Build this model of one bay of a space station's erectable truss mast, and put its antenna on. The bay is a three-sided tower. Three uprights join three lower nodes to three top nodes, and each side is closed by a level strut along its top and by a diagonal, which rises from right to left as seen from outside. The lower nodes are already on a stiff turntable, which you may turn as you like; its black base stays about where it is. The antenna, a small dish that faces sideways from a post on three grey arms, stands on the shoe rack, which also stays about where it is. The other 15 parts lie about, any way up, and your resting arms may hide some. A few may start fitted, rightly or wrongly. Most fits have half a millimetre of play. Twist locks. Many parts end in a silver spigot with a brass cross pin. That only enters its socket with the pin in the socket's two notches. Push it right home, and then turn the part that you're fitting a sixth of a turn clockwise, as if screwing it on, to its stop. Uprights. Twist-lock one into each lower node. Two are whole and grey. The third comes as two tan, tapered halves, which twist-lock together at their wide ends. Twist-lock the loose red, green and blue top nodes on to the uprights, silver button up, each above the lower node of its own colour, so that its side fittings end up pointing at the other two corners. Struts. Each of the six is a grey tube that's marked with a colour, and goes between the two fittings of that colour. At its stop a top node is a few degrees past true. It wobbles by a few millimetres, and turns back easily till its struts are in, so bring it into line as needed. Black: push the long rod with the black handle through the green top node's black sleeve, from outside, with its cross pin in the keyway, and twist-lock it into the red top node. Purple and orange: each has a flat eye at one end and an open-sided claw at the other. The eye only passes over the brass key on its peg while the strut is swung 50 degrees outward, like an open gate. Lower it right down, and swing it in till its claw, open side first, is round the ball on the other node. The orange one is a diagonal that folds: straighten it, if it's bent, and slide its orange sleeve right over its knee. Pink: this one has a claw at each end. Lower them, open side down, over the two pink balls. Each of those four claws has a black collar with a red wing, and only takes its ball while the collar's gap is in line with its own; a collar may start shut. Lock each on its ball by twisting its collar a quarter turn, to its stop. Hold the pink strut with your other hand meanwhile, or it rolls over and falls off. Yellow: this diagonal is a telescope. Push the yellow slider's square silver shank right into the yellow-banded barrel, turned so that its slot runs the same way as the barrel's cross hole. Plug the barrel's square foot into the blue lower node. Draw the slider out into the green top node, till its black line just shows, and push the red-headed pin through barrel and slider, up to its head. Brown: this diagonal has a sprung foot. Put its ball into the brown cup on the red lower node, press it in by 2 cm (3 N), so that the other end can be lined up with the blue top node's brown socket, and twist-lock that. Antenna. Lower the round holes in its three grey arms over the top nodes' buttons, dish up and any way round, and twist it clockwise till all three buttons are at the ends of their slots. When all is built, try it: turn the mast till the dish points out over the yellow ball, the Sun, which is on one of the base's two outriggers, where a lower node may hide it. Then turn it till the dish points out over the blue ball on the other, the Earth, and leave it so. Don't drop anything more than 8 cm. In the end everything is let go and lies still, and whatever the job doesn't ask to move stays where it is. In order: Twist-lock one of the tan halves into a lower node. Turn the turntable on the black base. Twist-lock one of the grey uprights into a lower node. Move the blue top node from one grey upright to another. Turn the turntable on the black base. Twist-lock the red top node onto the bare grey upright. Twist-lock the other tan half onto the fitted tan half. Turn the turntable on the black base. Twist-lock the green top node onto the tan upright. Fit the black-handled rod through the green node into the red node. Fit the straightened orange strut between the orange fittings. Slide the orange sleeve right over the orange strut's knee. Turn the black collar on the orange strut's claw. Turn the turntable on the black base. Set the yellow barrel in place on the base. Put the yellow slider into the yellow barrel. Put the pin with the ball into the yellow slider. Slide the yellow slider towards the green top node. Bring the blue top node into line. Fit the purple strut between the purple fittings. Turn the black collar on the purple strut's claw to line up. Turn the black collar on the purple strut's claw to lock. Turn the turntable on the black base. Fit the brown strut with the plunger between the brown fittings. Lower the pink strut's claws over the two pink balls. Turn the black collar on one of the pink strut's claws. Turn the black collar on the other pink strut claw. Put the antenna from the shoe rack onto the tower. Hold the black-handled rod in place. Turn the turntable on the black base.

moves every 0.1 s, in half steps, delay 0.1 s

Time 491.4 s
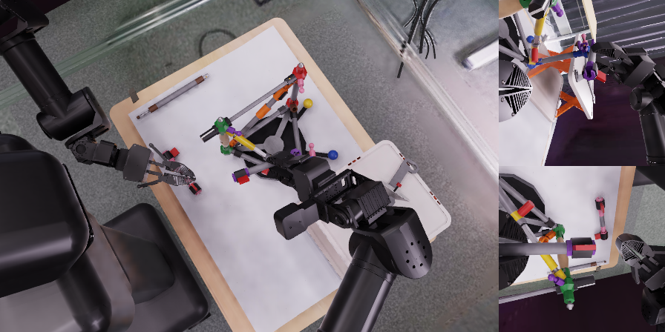C575 R513713309444568548474431567014e520676212 L471729302596515477475515404000e370676374

R504508500
R503504499
R499504497
hold
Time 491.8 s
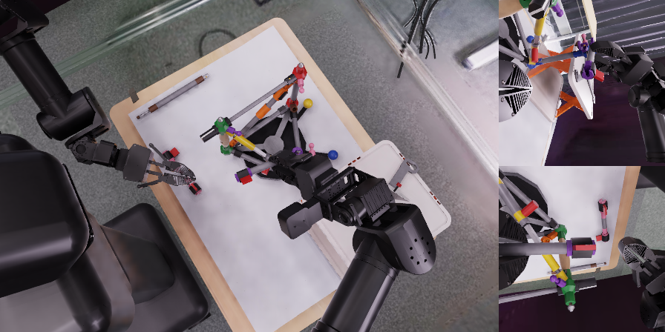C575 R514714310444568547472430566014e520676215 L471729302596515477475515404000e370676374

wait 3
R497506501502500501490
R497510501
R499508502
R501504503
